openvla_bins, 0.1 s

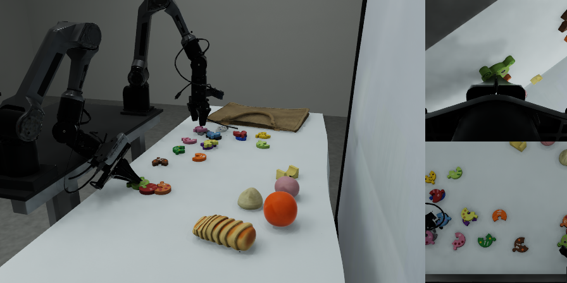R -208 103 993, 79 57 22, 42 -76 49, 0. L -52 -82 1409, -2 94 34, -45 -32 84, 62. Camera 459, 0 -94 -34

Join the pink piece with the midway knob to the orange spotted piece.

128 128 128 128 128 128 0 129 131 129 128 128 128 158
